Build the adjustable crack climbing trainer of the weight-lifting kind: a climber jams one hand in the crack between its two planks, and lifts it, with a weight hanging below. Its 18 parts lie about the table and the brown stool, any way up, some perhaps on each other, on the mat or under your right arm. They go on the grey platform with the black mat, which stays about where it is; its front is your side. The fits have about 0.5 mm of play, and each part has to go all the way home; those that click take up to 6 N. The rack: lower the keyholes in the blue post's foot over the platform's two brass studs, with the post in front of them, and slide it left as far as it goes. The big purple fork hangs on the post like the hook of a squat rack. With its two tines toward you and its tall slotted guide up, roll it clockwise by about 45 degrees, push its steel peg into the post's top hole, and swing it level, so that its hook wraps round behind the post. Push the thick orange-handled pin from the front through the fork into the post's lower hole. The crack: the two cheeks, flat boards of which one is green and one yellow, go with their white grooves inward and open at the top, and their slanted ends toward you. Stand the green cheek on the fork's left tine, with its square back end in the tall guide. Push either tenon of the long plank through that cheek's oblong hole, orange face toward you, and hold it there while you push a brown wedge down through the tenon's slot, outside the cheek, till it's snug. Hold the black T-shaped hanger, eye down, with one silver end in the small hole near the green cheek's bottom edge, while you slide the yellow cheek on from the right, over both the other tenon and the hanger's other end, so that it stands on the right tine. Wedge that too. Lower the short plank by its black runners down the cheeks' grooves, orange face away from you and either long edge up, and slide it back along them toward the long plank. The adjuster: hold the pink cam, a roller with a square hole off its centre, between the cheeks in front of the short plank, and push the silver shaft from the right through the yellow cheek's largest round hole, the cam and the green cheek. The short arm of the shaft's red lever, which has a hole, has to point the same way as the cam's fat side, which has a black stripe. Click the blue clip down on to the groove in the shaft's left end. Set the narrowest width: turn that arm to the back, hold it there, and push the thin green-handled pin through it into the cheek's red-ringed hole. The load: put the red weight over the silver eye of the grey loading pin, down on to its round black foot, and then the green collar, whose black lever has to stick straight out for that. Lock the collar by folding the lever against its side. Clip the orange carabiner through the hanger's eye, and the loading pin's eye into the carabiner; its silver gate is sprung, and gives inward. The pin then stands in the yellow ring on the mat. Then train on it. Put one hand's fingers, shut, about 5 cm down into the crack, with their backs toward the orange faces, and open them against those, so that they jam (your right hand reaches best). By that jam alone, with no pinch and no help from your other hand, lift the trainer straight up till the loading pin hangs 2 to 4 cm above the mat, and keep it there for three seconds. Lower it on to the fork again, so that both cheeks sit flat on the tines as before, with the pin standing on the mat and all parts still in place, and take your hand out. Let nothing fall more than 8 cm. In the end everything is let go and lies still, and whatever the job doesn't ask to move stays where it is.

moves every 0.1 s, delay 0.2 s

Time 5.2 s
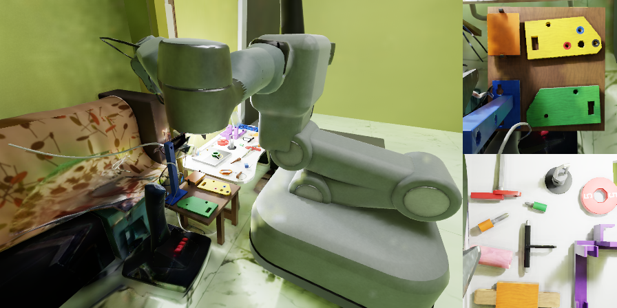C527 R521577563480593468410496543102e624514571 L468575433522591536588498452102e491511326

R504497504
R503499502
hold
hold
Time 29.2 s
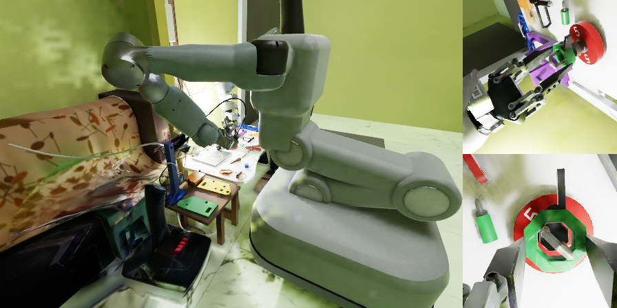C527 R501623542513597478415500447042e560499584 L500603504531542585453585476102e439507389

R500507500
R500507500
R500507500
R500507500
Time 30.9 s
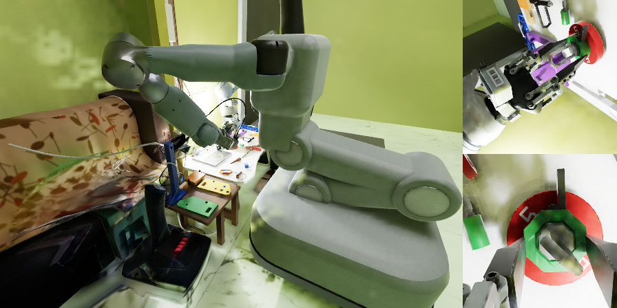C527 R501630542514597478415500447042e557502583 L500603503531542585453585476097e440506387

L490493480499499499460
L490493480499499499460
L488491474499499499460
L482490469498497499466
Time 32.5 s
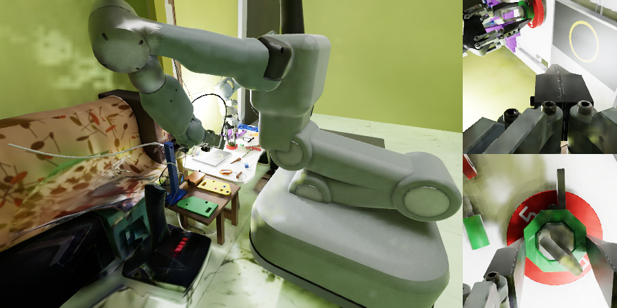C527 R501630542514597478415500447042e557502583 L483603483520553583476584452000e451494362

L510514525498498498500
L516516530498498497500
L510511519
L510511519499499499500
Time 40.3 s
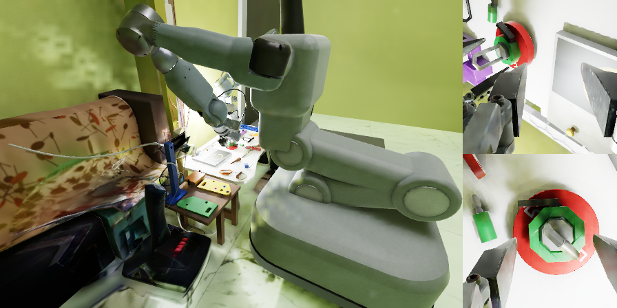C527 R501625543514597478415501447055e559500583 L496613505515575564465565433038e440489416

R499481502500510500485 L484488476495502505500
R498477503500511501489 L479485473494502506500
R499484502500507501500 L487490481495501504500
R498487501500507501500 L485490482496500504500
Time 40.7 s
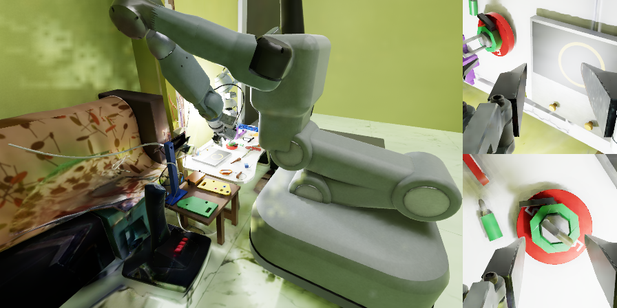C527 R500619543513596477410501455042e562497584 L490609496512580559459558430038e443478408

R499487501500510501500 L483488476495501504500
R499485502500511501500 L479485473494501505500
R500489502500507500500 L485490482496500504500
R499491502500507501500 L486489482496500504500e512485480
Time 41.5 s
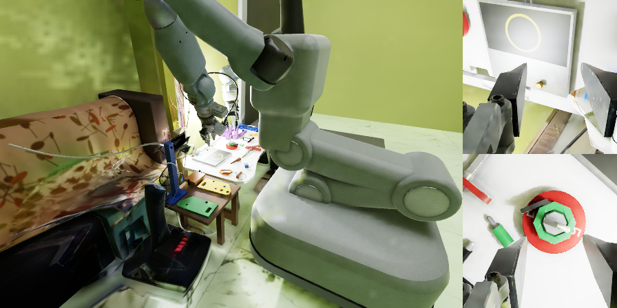C527 R501611544506596474402500480041e573496584 L477599478503588547452542423038e454460392

R499494501500510500500 L484486475495500504500
R499494502500511500500 L482483472494499505500
R498494501500507501500 L487488482496499504500
R499497502500507501500 L489487481496499503500e518491479
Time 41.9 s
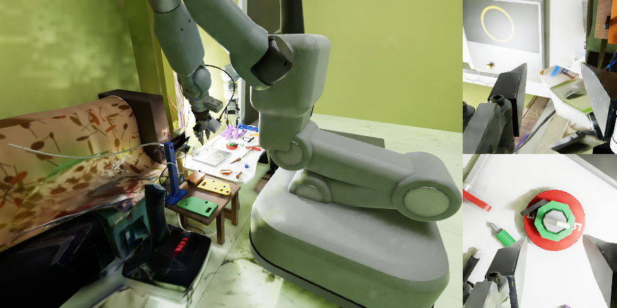C527 R501609545503597474400501493041e577496585 L471594469498591541450535421038e461453384

R499498501500510501500 L487485474495499503500e524490473
R499499501500511501500 L483481473495499504500
R499498501500507501500 L489487481496499503500
R499502501500507500500 L489487481497499503500
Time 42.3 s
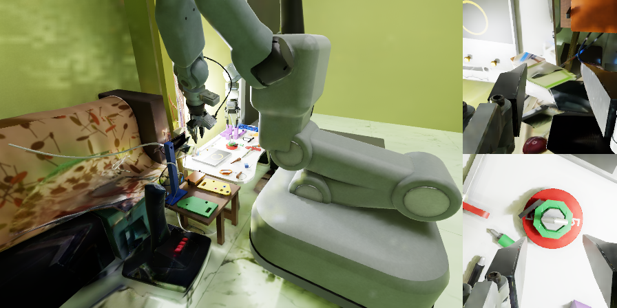C527 R501609545499597474400501506041e580496584 L466588460494594535449527418038e470448376

R499505502500510500500 L488485474495499503500
R501508502500511501500 L484482471494498505500
R501505501500507501500 L489488481496498504500
R502502499 L490489480496498503500e520498483
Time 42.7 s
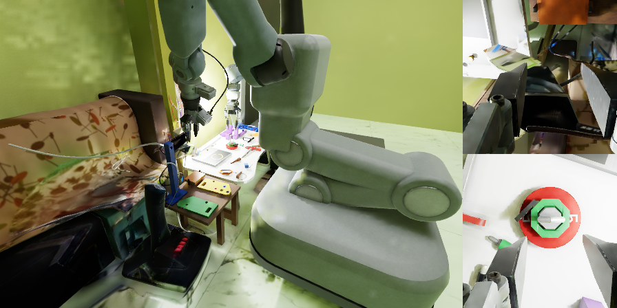C527 R501610545495597475402500519041e583497584 L461582451489595529449519416038e480444369

L488487472495498503500e525498480
L485484472495498504500
L489489480496498503500
L489493483497499502500
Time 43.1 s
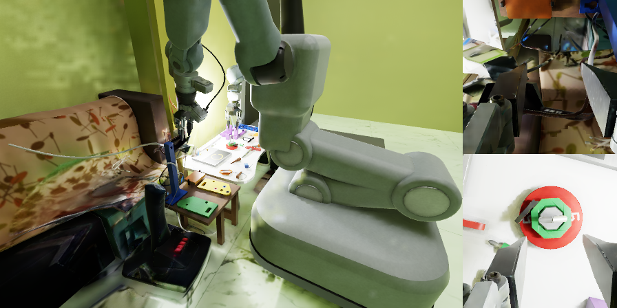C527 R502611545494597475403500523041e584498584 L456577441484596522450512414038e490442363

L488495483497499502500
L487495485497498502500
L490496488497499502500
L491497489497499502500
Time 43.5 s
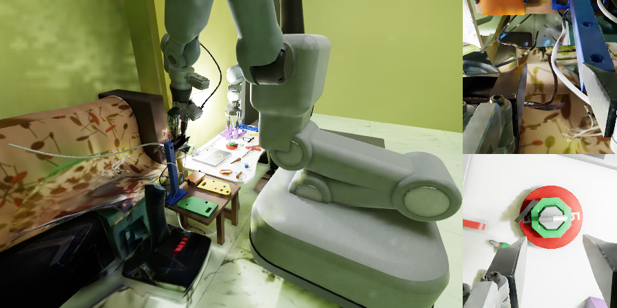C527 R502611545494597475403500523041e584498584 L452574434481597518452506413038e496441360

L493497491
L494498493
L494498494499499501500
L496498495499499501500
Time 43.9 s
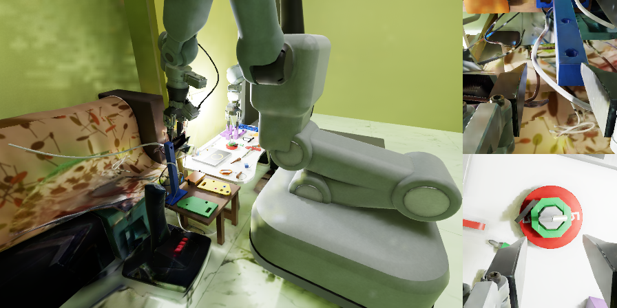C527 R502611545494597475403500523041e585498584 L450573430479597514452503412038e498440360

L495498494498500501500
L495498493
L496498495
L498499498
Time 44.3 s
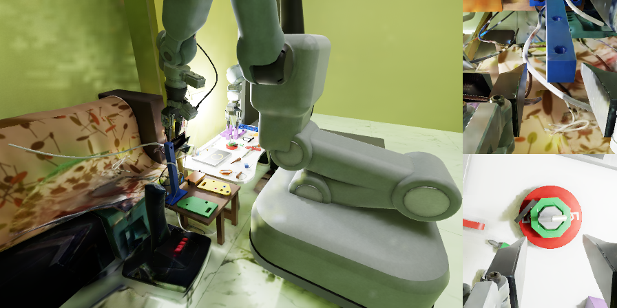C527 R502611545494597475403500523041e585498584 L448573429479597513452501412038e499440360

hold
hold
R499514496500501500500 L498505500500499501500
R498529492 L496511501
R502525492 L499510500
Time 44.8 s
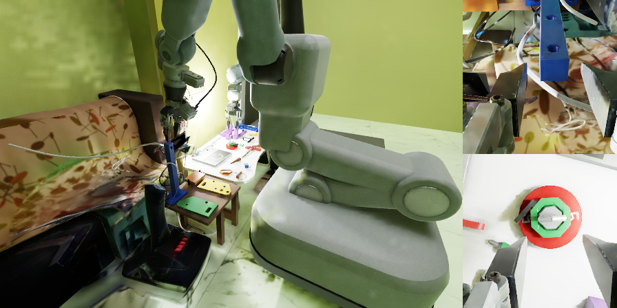C527 R501613545492597475403498524041e583499585 L447573428477596513453501412038e498440360

R503519495 L497519501
R500518496 L492529504
R501513496 L497523502
R502509498 L498516501
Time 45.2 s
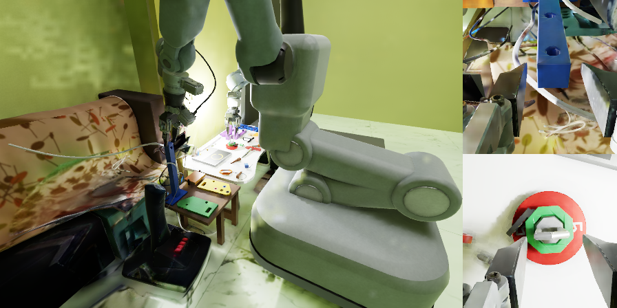C527 R500620543493597475403499524041e580501585 L445579429477596513453500412038e492442361

R500507499 L495516502
R501506499500501499460 L497515501
R501503499500500499460 L498510500
R501498499500500499472 L498504500499500500462
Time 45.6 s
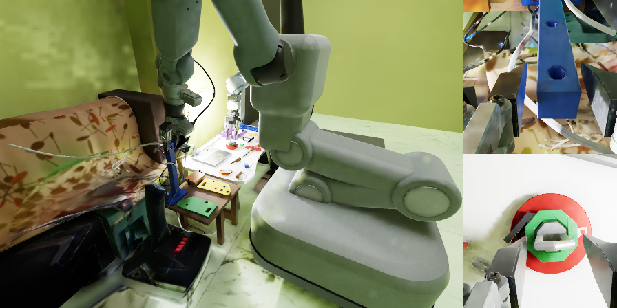C527 R500624542493597475403499524035e578502585 L444586429477597513453501412038e483445363

R501493500500500500478 L498501500499499500462
R500483499500500500478 L500498500500499501473
R500476499500500500478 L501495500500500501477e504500495
R490483486500503501490 L503492501500500500477
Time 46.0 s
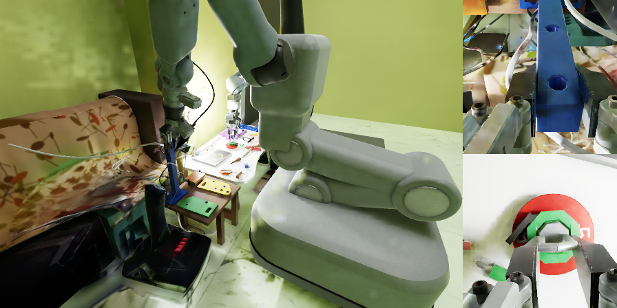C527 R501622542494597475403500524023e578501585 L444588430477597512454500411024e481446364

R483493474500507500490 L504490503500500500477
R485499471500505500490 L504491503
R485500471500505500490 L507491503
R484500469500507500490 L511489504
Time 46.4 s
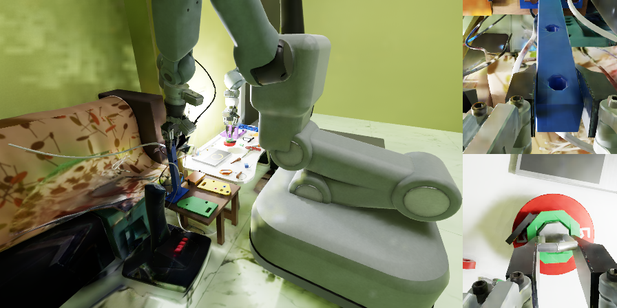C527 R497617536492597476405500531023e576500585 L446586430478597512454501411024e483446363

R485499471499505500490 L510490504
R486500472499505500490e471495496 L509490505
R483500470500507500490e465493495 L510489505
R486500474501505499490 L509490505
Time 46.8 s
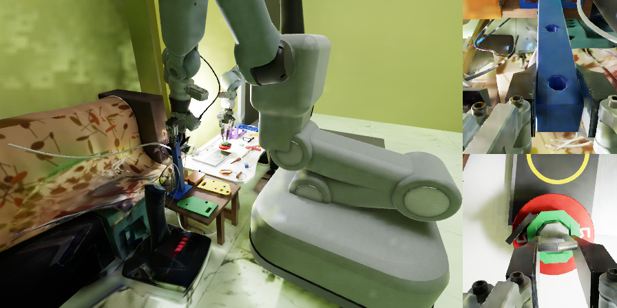C527 R490617525489597476408500540023e567501585 L450582431478597512454500411024e487443363

R488500476500504499490 L508492505
R488500478500504500490 L507493505
R489500481500504500490e472484490 L506494505
R492500486501503500490 L504494504
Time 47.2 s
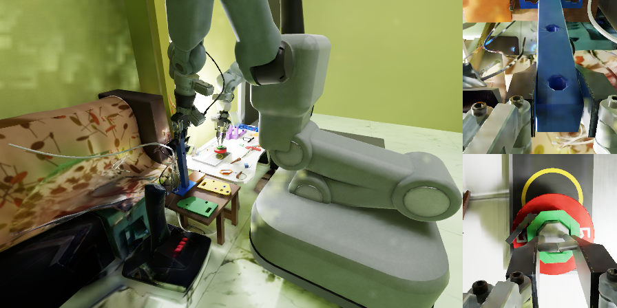C527 R485616515488597477412500548023e555500583 L454579433478597512454500411024e490441363

R494501490 L503495503
R497501494500501500490 L501497502
R499500497e489484493 L502497502
Re487478491 L504496503
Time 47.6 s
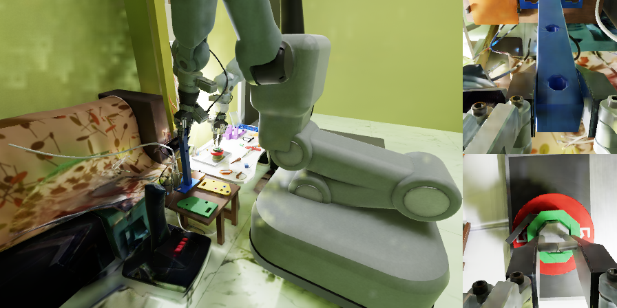C527 R481616509487597478414500551023e547496580 L456578434478597512454500411024e491440364

R499500502 L504495503
R501501502 L503495503
Re490484492 L503496503
Re487479489 L504496503
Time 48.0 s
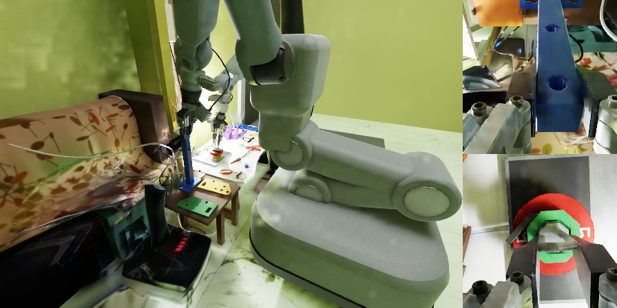C527 R481616509487597478415500552023e544490577 L458576435478597512454500411024e492439364

R500500502 L502496503
L500497502
Re495494496 L499498501e500502497
Re495494496 L498499500e499502496
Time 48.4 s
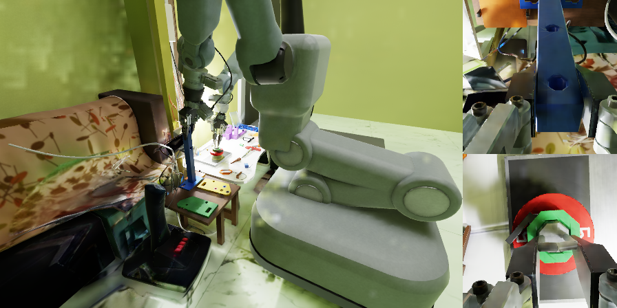C527 R481616509486597478415500552023e541486575 L460576436478597512454500411024e493439365

hold
hold
hold
hold
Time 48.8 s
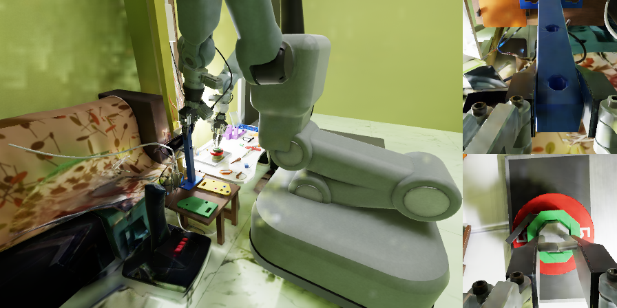C527 R481616509487597478415500552023e540484574 L460575436478597512454500411024e493439364

hold
R500504500
R500507501
R500508501e488490491
R500507502e486486488
R500504504
R500504504
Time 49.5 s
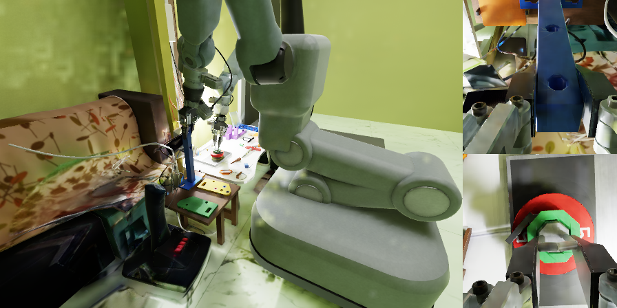C527 R481619508487596477414500552023e537483572 L460575436477597512454500411024e493439364

R499504501e492492492
R499505500e489491490
R500504502
R499502503
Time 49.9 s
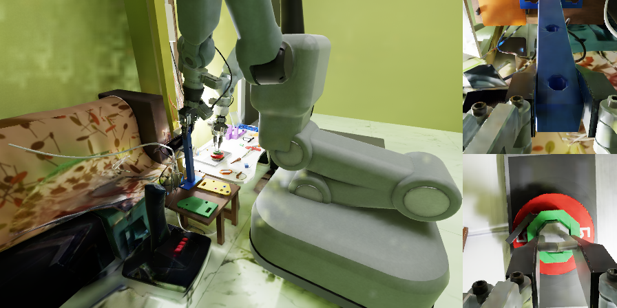C527 R481620508487597477414500552023e534480570 L460575436477597512454500411024e493439364

hold
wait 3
R500501501499500500515
R500501500499500500515
R501501501500500500513
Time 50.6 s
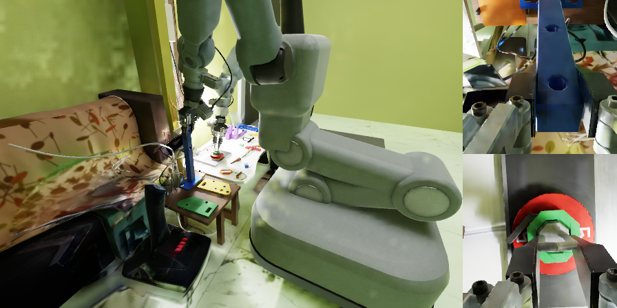C527 R481621509487597478414500552024e533479569 L460575436477597512454500411024e493439364

hold
hold
hold
hold
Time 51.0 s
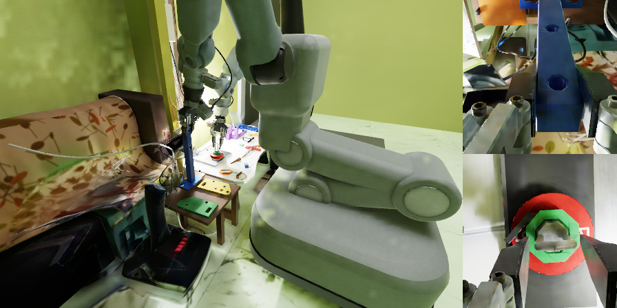C527 R481621509487596477414500551037e533479569 L460575436477597512454500411024e493439364

R502495503
R504490506
R505485509
R507483510e513479497
R501488513494506500500e518488504
R495495516489511500500
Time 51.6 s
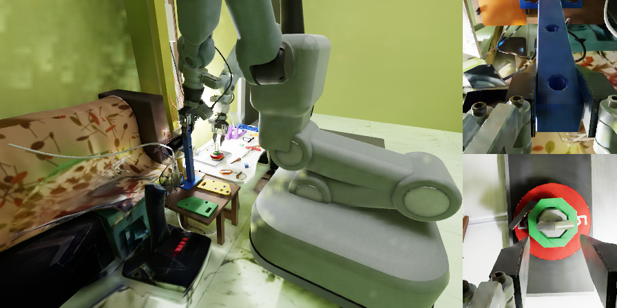C527 R483617512487596477414500551037e537477570 L460575436477597512454500411024e493439364

R491499521487514500500
R491499519486514500500
R491500519486514500540
R491500520487514499540
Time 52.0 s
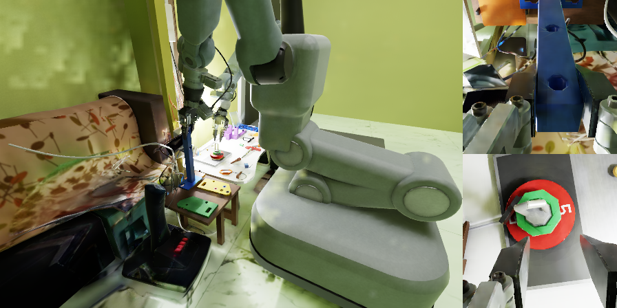C527 R481614517483592464422509562037e546477574 L460575436477597512454500411024e493439364

R491500520487514499540
R490499520487514500535
R491500520487514500524
R491500520487514500512
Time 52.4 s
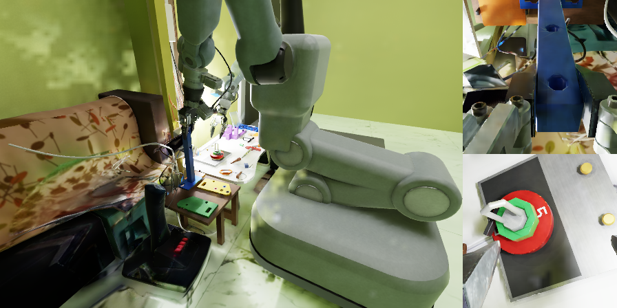C527 R478613524475584451436524573084e555484579 L460575436477597512454500411024e493439364

R490499520486514500500
R490499520486514500500
R491500520488513500500
R492500516491511500500
